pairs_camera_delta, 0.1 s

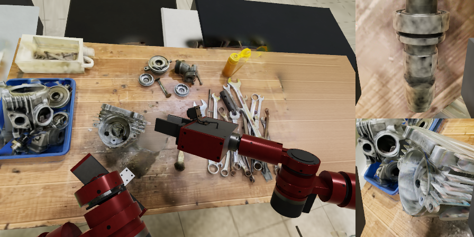R -24 11 504, -90 -24 37, 41 -15 90, 44. L -153 174 534, -20 32 93, 73 68 -7, 45. Camera 646, 17 -44 -88

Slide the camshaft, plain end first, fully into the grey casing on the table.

R: position x=+0 y=+0 z=+0 rotation rx=+0.1 ry=+0.0 rz=+0.0 | L: position x=-4 y=+11 z=+9 rotation rx=-0.4 ry=+0.3 rz=-0.3 grip=-1
